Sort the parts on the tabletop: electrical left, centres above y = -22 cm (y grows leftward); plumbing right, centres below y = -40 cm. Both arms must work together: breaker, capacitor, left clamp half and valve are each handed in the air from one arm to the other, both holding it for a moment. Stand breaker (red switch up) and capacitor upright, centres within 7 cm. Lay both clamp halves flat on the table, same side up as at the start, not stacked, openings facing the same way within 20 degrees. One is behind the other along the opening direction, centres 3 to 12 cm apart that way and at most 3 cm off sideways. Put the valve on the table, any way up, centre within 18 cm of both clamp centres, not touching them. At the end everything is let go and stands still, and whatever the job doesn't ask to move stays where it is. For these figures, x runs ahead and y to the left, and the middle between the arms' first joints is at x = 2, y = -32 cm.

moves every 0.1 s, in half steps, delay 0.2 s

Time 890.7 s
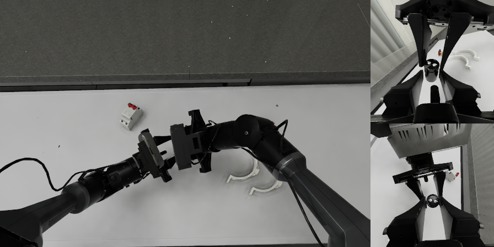C566 R494647299442579521482462591027 L495654304583521552543534417027

L500496500502500500473
L500496500502500500473
L500496500
L500496500
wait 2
R500500500500500500520
R500500500500500500520
R500500498500500500517
hold
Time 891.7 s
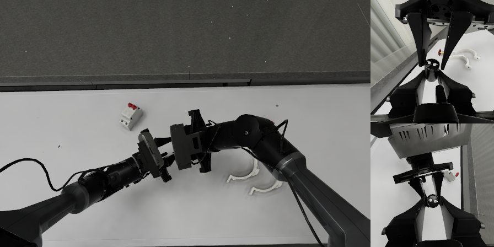C566 R494647299442578521482462591045 L495654304583521552543536417027

hold
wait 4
R510490497 L484496491
R520476491 L467494482
R531462486 L446496497494486498490
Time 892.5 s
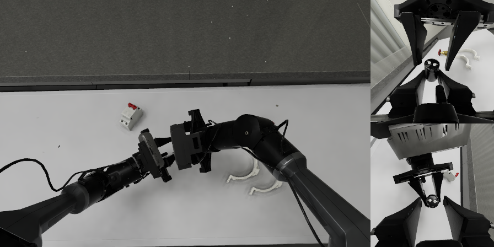C566 R494646299441578521482462590046 L495654303583521552543536417027

R541458482 L433502517490474496490
R541456480 L434510543486464493490
R537452484 L433516561482456493490
R531448488 L434524569478452493490
